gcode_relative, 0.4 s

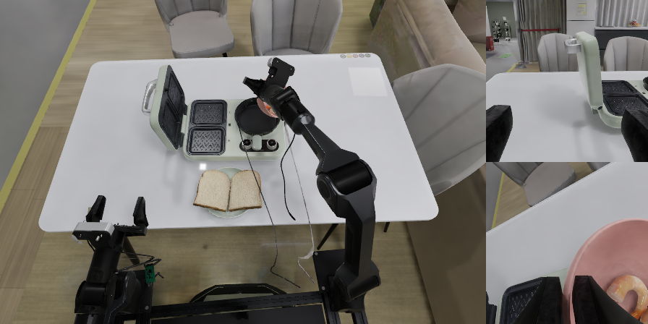R 558 -82 214, 80 22 -55, -11 -86 -50, 6. L 184 286 198, 100 -4 -1, -4 -100 -3, 83. Camera -109 -33 884, 51 1 -86, -1 -100 -2

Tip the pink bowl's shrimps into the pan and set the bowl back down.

T1 G91 G1 X5.7 Y36.9 Z1.0 A10.7 B-2.9 C0.2 S0.0
